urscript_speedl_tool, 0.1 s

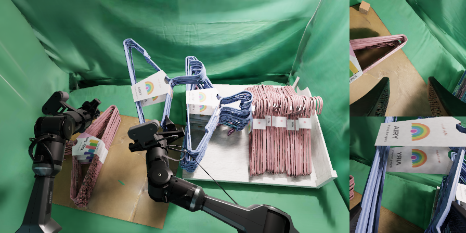R -109 594 360, -15 32 94, 96 -17 22, 78. L -321 590 405, -8 71 70, 72 -44 54, 40. Camera 910, -7 84 54, 100 8 0

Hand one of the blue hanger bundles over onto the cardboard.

speedl(in_tool([-0.044, -0.117, -0.015, 0.03, 0.17, -0.35]), a=5) # right
rq_move(160) # right
speedl(in_tool([-0.003, 0.100, -0.027, -0.07, 0.08, -0.24]), a=5) # left
rq_move(153) # left
